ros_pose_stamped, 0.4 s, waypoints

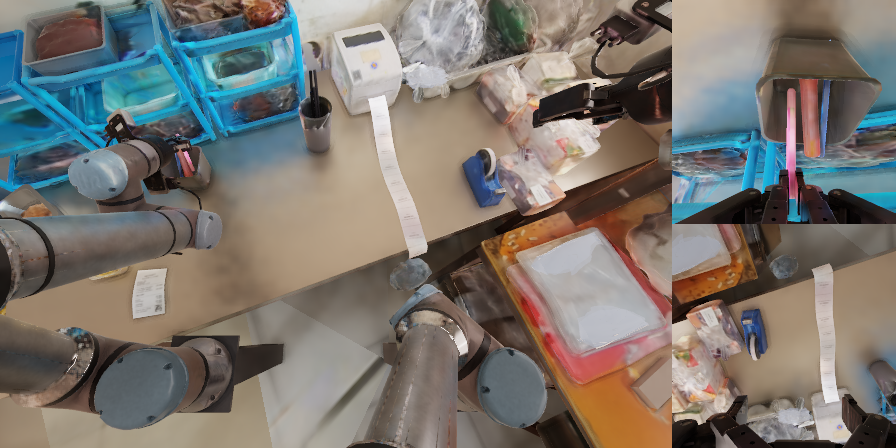R 379 -357 423, 48 3 -88, -4 100 1, 87. L 559 404 149, 77 6 -64, -9 100 0, 8. Camera 76 -16 746, 38 0 -93, 0 -100 0
right_pose: {position: {x: 0.3785, y: -0.3572, z: 0.4226}, orientation: {x: -0.017, y: 0.969, z: 0.009, w: 0.247}}
right_gripper: {position: 0.0870}
left_pose: {position: {x: 0.5594, y: 0.4043, z: 0.1493}, orientation: {x: -0.040, y: 0.904, z: 0.016, w: 0.426}}
left_gripper: {position: 0.0079}

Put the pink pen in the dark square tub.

right_gripper: {position: 0.0876}
left_pose: {position: {x: 0.5565, y: 0.4039, z: 0.1093}, orientation: {x: -0.040, y: 0.901, z: 0.016, w: 0.432}}
left_gripper: {position: 0.0233}
